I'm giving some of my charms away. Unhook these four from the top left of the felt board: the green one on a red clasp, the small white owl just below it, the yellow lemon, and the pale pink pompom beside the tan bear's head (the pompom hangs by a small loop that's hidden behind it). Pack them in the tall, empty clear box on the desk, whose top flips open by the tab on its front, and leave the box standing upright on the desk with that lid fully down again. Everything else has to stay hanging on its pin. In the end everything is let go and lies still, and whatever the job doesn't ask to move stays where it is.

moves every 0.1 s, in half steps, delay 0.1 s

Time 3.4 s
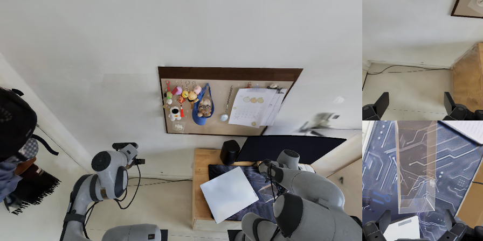C546 R648753334506598482533481408090e590618264 L427689354501588547600498501089e441645204

R501496497
R501496497
R501496497
R502496496
R502496496
R501496497
R501496497
R501496497
R501496497
R501496497
R501496497
R499496498
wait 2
R498500497
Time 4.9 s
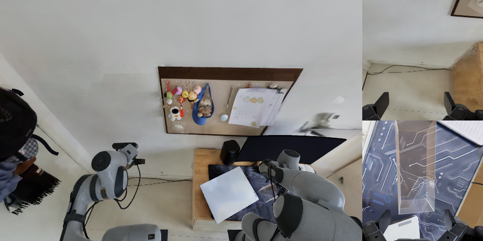C546 R648752334507598482533481408090e590618264 L427689354501588547600498501089e441645204

R498500497
R498502497
R500520496
R502540496
R501540497
R502552499
R502556503
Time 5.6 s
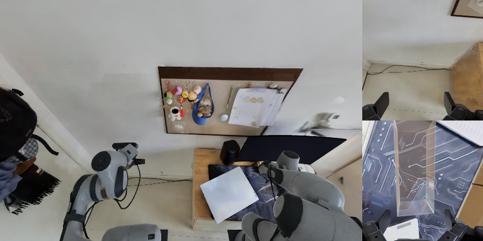C546 R649754333508598483533481407090e591618265 L427689354501588547600498501089e441645204

R503560505
R503552505
R503550505
R503544505
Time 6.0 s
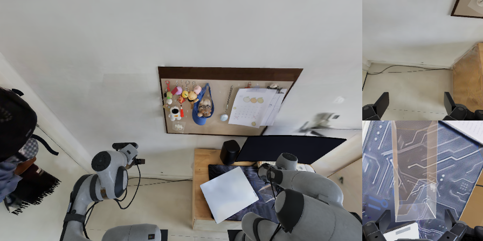C546 R649759333508598483533481407090e593618268 L427689354501588547600498501089e441645204

R503542505
R501542506
R501542506
R501544506
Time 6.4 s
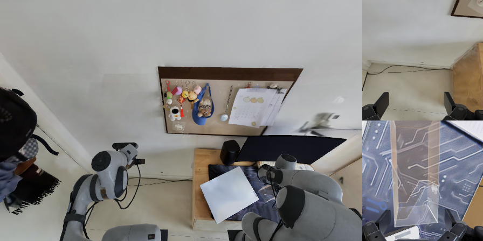C546 R649762333508598483533481407090e595618270 L427689354501588547600498501089e441645204

R502540503
R502534503
R500528504
R500524504
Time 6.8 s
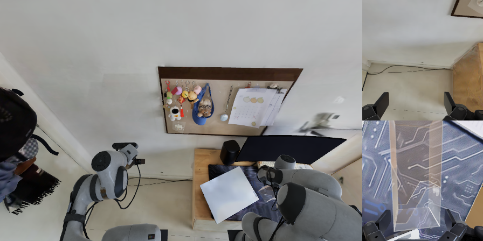C546 R650764333508598483533481407090e597618272 L427689354501588547600498501089e441645204

R500522504
R500520504
R500520504
R500520504
R501516506
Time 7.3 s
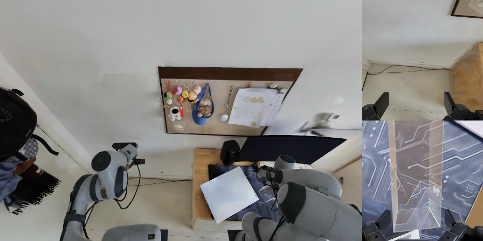C546 R649765333508598483533481408090e597618272 L427689354501588547600498501089e441645204

R503514505
R503514505
R503514505
R503514505
R503514505
R503514505
R503512505
R503508505
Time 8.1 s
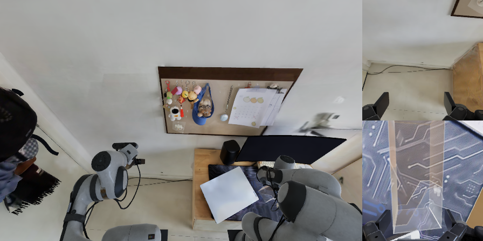C546 R649766333507598482533481408090e598618274 L427689354501588547600498501089e441645204

R503504505
hold
hold
R501496497
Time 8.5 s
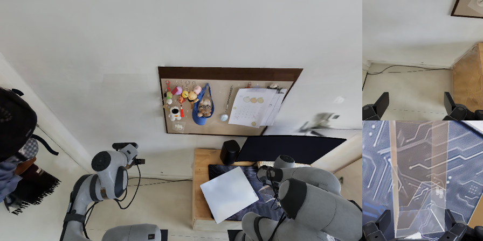C546 R650767334506598482533481408090e600619275 L427689354501588547600498501089e441645204

R500496496
R500496496
R500496496
R500496496
R500496496
R501496490
R504496486
R503496482
R503496477
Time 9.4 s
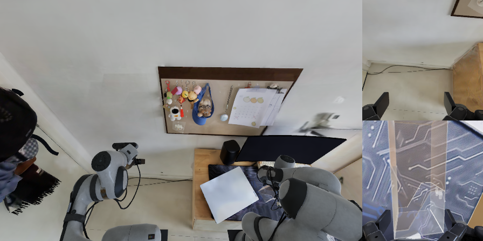C546 R651767334507598482532481407090e600619275 L427689354501588547600498501089e441645204

R499504479
R497512483
R495518487502500499500
R494522490
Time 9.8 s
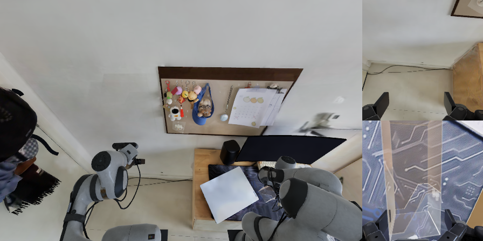C546 R651768332507598482532481407090e601619275 L427689354501588547600498501089e441645204

R494522490
R492520495508500505500
R493518500516500507500
R492516502521500508500
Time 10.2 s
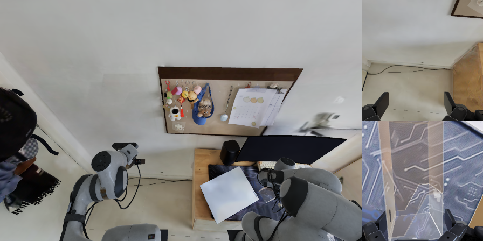C546 R652770332507599484531483407090e601619276 L427689354501588547600498501089e441645204

R488514503522498510500
R487512501523496512500
R486510504523496512500
R487506501518496508500
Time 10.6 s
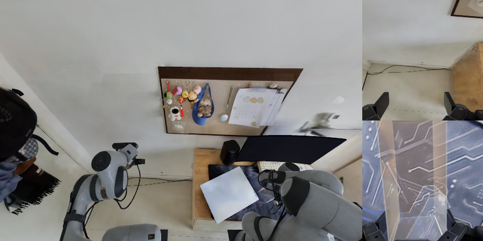C546 R652773333502600495531495405090e602619276 L427689354501588547600498501089e441645204

R487504501512496505500
R484502500506496503500
R482500501504496502500
R484500500
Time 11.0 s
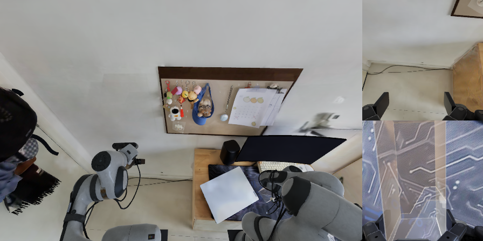C546 R652773333502600499532498405090e602619276 L427689354501588547600498501089e441645204

R484498500
R486498499
R486498499
R486500499
R486498499
R486498499
R486498499
R486500499
R486498499
R488498500
R490498499
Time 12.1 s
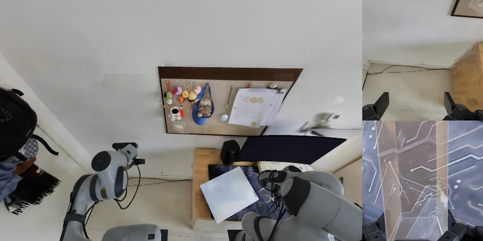C546 R651773334501600499532498405090e602619276 L427689354501588547600498501089e441645204

R490498499
R490498499
R490498499
R490498499
R492496498
R495496499
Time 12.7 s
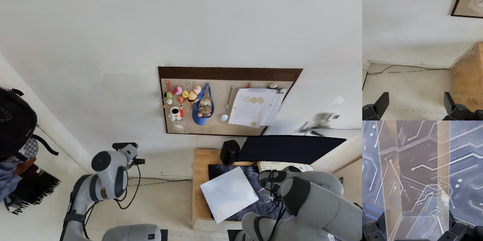C546 R650774334501600499533499406090e602619276 L427689354501588547600498501089e441645204

R497494499
R499494498
R499494498
R499494498502500499460
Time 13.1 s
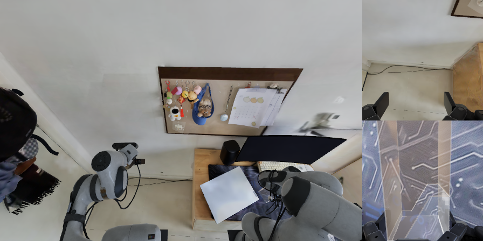C546 R650774334500600499533499406090e602619276 L427689354501588547600498501089e441645204

R500494500502500499460
R500494500500500500460
R499494498500500500460
R500494500500500500460
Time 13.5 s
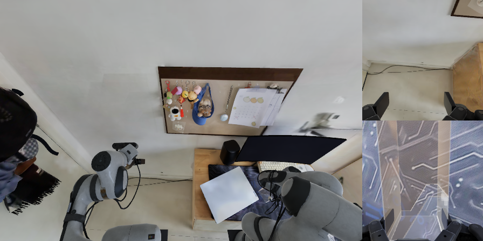C546 R650774334501600500533500406081e602619276 L427689354501588547600498501089e441645204

R500494500500500500460
R500494500
R500494500
R500494500
R500494500
R501480497501498502490
R501464497
R502440499498504515490
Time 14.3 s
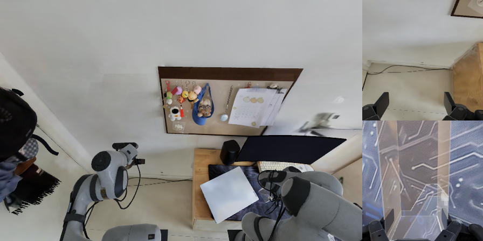C546 R650773333500600500533500406081e601619274 L427689354501588547600498501089e441645204

R502418503494512525490
R506402510492518533490
R512394516494520536490
R513400518492522537490
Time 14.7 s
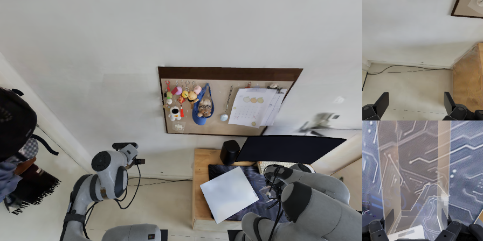C546 R649763333485599496526500403081e599618270 L427689354501588547600498501089e441645204

R515408517493522539490
R515422514493522539490
R519434512493524539490
R523446512491524540490
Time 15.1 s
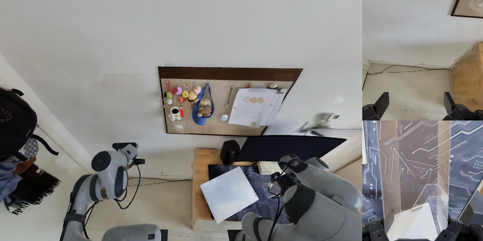C546 R648749334465594497515503401081e600618268 L427689354501588547600498501089e441645204

R525458511490524543490
R529466513491522545490
R530470515491522545490
R531474514493522544490
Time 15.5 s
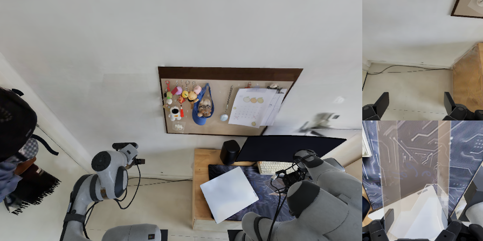C546 R648741335446584502502504400081e605619272 L427689354501588547600498501089e441645204

R529474513494522545490
R528476511496522544490
R527478510497522546490
R528480509499522545490
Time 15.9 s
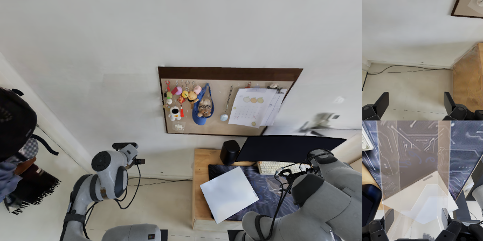C546 R649735337430571510490504401081e613621277 L427689354501588547600498501089e441645204

R528482509499522545490
R527486507500522547490
R526490508501522546490
R525494506504522546490
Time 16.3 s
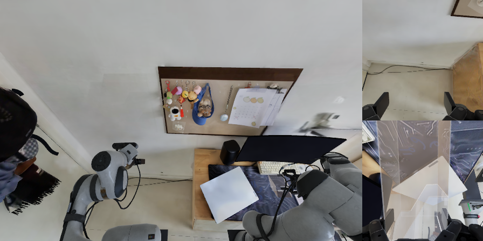C546 R650731339419554521478504403081e621624281 L427689354501588547600498501089e441645204

R525498506504520546490
R524504505506520545490
R522510506506520545490
R521520504509520546490
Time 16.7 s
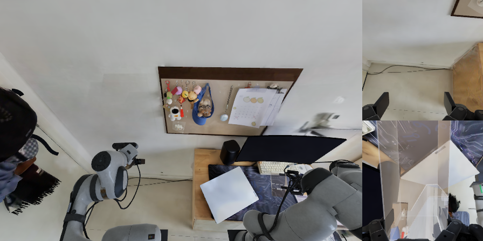C546 R652730341413536533466504406081e629629284 L427689354501588547600498501089e441645204

R520528502510520548490
R520536502511520547490
R522540501514520547490
R519540500513516541490
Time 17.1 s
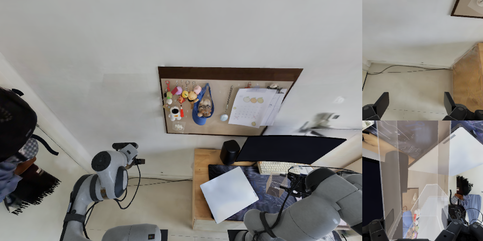C546 R653733342412515546454503411081e638636287 L427689354501588547600498501089e441645204

R515538498510512533490
R512528497505506525490
R509520499501500518490
R508516498501498513490
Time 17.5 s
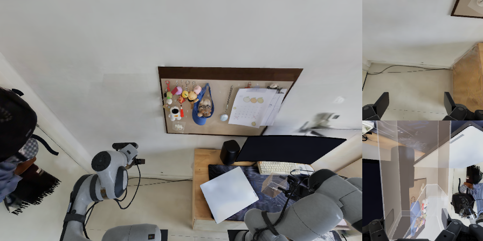C546 R654738342415504552448502415081e645642289 L427689354501588547600498501089e441645204

R506510499499496510490
R505514497499496510490
R504518495499498510490
R505520492497498511490
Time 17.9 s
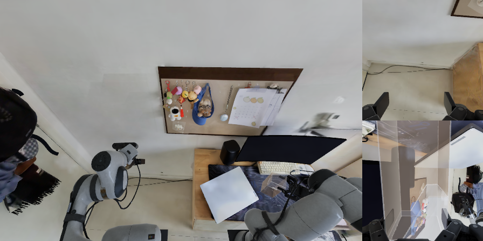C546 R654739343414504551449503414081e647643290 L427689354501588547600498501089e441645204

R505518492497498511490
R505516492497498511490
R506514494499498510490
R503514494499498510490
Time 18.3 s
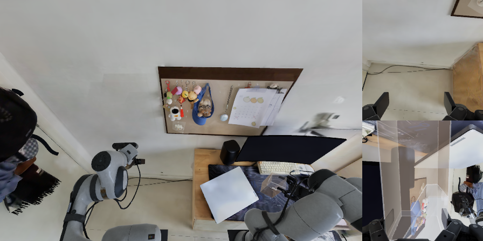C546 R654739343414503551449503414081e647644290 L427689354501588547600498501089e441645204

R503514494499498510490
R503514494499498510490
R504514495499498510490
R504514495499498510490
R503514494498498508490
R503514494497498506490
R501512495497498506490
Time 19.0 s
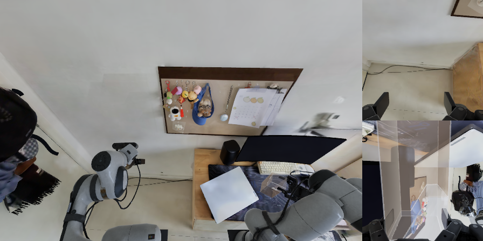C546 R655740342414501551449502414081e648645290 L427689354501588547600498501089e441645204

R501512495497498506490
R501512495497498506490
R501512495497498506490
R501512495497498506490
R501512495497498506490
R501512495496498505490
R501512497496498505490
R499512498
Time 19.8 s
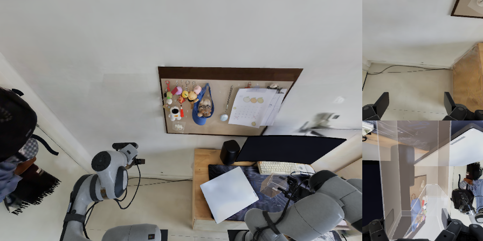C546 R655740342414499551449502414081e649646290 L427689354501588547600498501089e441645204

R496512498494498501490
R496512498494498501490
R496512498
R496512498
R496512498496498500514
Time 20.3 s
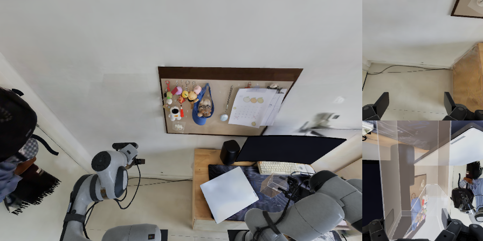C546 R655740342414499551449502414081e650646290 L427689354501588547600498501089e441645204

R496512498496498500509
R496512498496498500509
R496512498496498500507
R498510497
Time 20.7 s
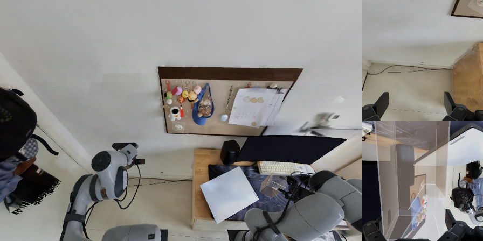C546 R655740342414498551449501414090e650647290 L427689354501588547600498501089e441645204

R501506497
hold
hold
hold
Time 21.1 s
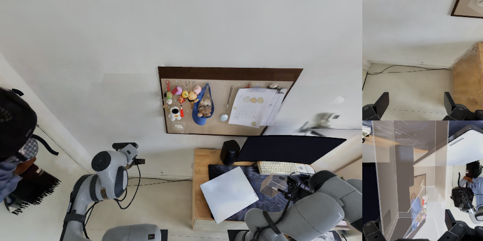C546 R655741342414498551449501414090e650647290 L427689354501588547600498501089e441645204

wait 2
R503498498486500480500
R506494499476502463500
R506484499468502449500
R502466499465502441500
R490460499464502440500
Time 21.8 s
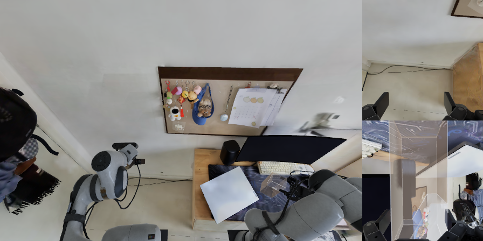C546 R660744342416521549449499414090e643640288 L427689354501588547600498501089e441645204

R482460497466504439500
R475470494467504440500
R472478491468504442500
R471482490469504444500
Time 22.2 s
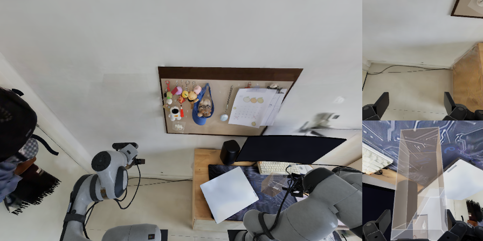C546 R662741343428555542449499414090e626627282 L427689354501588547600498501089e441645204

R471486490469502444500
R469488491469502444500
R470490492469502444500
R468492493469502444500
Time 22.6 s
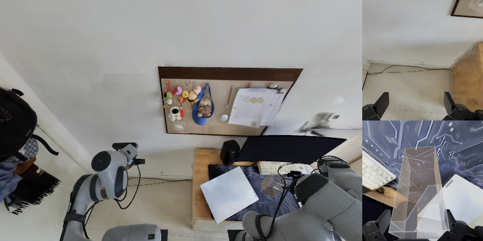C546 R662741343447580530449498414090e610620274 L427689354501588547600498501089e441645204

R468492493471502443500
R468494493471500443500
R470496492472500445500
R472496491472500445500
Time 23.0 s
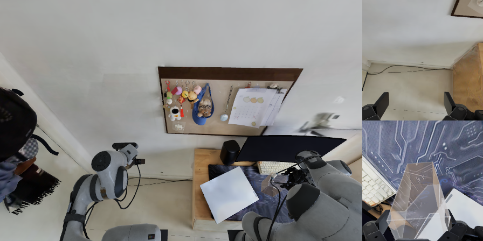C546 R660741343473595513448498414090e599618267 L427689354501588547600498501089e441645204

R474498492472500445500
R476498491471500443500
R478498490471500443500
R484498489471500443500
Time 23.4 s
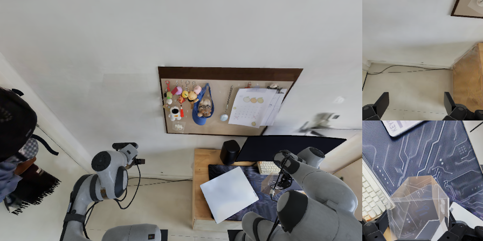C546 R658741345502600496448497415090e591618265 L427689354501588547600498501089e441645204

R489498486472500445500
R494498482482500462500
R499498482491500477500
R504496479497500490500
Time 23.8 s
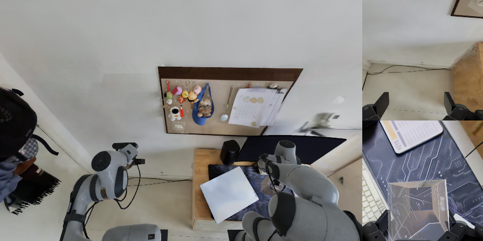C546 R655742346524596484448499414090e587618266 L427689354501588547600498501089e441645204

R507494477
R506494478
R502494480
R501494483
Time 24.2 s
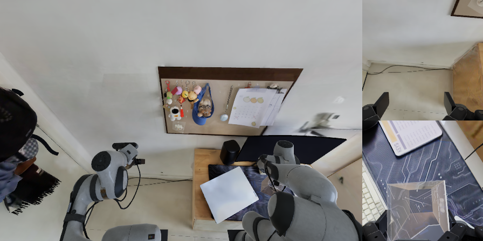C546 R656742345524596484448499415090e587618266 L427689354501588547600498501089e441645204

R500494484
R500494484
R500494484
R500494484
R499494482
R498494485
R498496489
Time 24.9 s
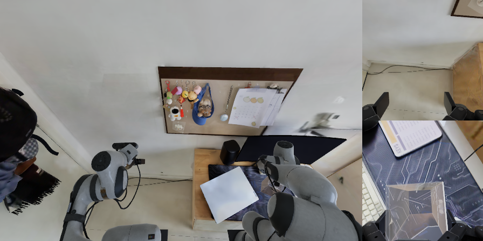C546 R656742344525595483448499415090e586618266 L427689354501588547600498501089e441645204

R500496493
R500498496
hold
hold
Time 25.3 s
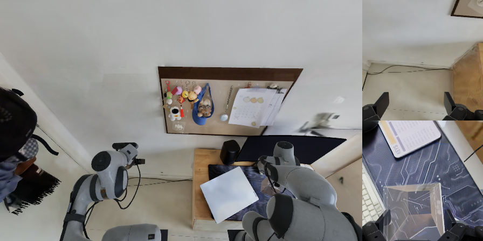C546 R656741343526595483448499415090e586618265 L427689354501588547600498501089e441645204

R501498497502500499460
R501498497502500499460
R501498497502500499460
R501500497500500500460
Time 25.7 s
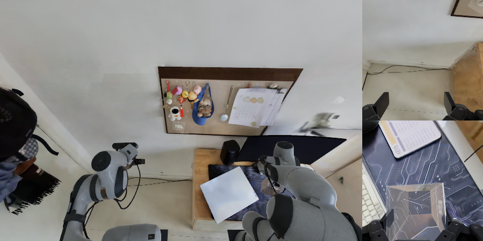C546 R656741343526595484448499415082e585618265 L427689354501588547600498501089e441645204

R501500497500500500460
R500500500500500500460
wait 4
R498486501
R497474502
R480434505500498500490
R460396507500494500490
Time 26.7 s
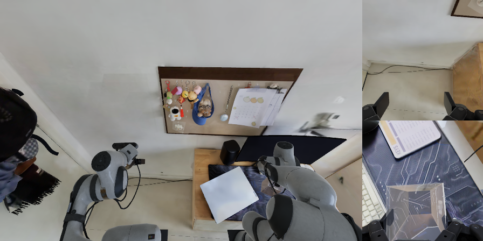C546 R656740343527595483448500415082e583618262 L427689354501588547600498501089e441645204

R429372517501488502490
R403364525502482503490
R392386529502478503490
R391412527502478503490
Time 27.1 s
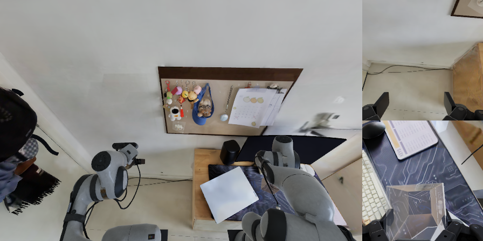C546 R647723344529594485452501412082e577620254 L427689354501588547600498501089e441645204

R397434526501478506490
R400450527500478507490
R400458527499478510490
R397462531499476510490
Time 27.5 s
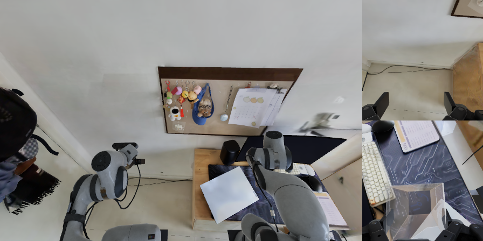C546 R634716347532594488460502409082e572623246 L427689354501588547600498501089e441645204

R394464533499476510490
R390466535498476508490
R390468535498476508490
R390470537498474508490
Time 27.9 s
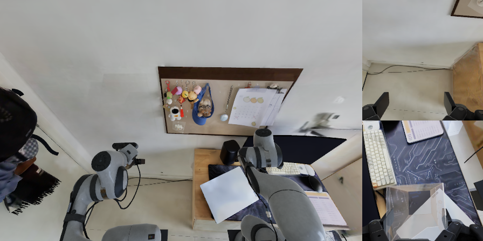C546 R620714351533594491469502405082e571624242 L427689354501588547600498501089e441645204

R388474538498474508490
R389476540498474508490
R388478543498474508490
R388480546496474509490
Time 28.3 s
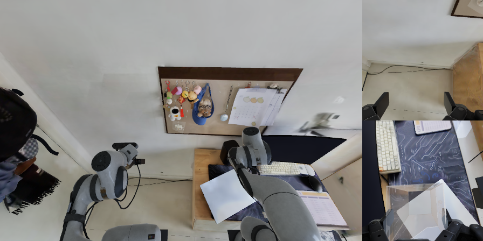C546 R607712355535594495480502402082e571624241 L427689354501588547600498501089e441645204

R390484549496474509490
R388488555495474512490
R388494562494474513490
R386498567492474514490
